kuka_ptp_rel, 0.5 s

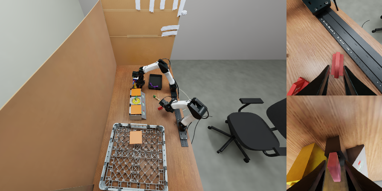R joints -6 122 93 -57 -18 106, 423 -250 65, 10 30 -95, -92 38 2, 34. L joints -45 82 33 -33 40 82, 75 18 63, -38 -54 -75, -78 63 -5, 25. Camera 379 622 1060, 0 -61 -79, -100 0 0

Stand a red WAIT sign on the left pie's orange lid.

R: PTP_REL {A1 -0.72, A2 1.01, A3 1.00, A4 -0.59, A5 -1.57, A6 -1.42}
R: GRIP(34.4)
L: PTP_REL {A1 -0.47, A2 1.11, A3 0.16, A4 0.40, A5 -0.26, A6 0.53}
